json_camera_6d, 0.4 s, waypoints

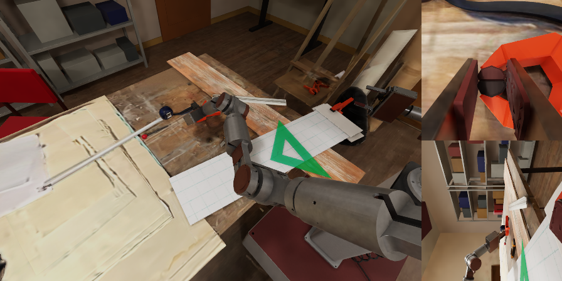R 700 -204 909, -84 -43 33, 0 61 79, 84. L -84 -115 955, -42 7 91, 76 -51 39, 19. Camera 725, 0 -61 -79
{"right": {"position": [0.700, -0.204, 0.909], "rotation": [0.546, -0.663, 0.512, -0.002, 0.610, 0.792], "gripper": 0.084}, "left": {"position": [-0.084, -0.115, 0.955], "rotation": [-0.490, -0.857, -0.160, 0.764, -0.510, 0.394], "gripper": 0.019}}

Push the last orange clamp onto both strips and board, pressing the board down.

{"right": {"position": [0.700, -0.204, 0.909], "rotation": [0.547, -0.663, 0.511, -0.002, 0.610, 0.793], "gripper": 0.084}, "left": {"position": [-0.078, -0.113, 0.955], "rotation": [-0.484, -0.861, -0.156, 0.771, -0.504, 0.389], "gripper": 0.000}}
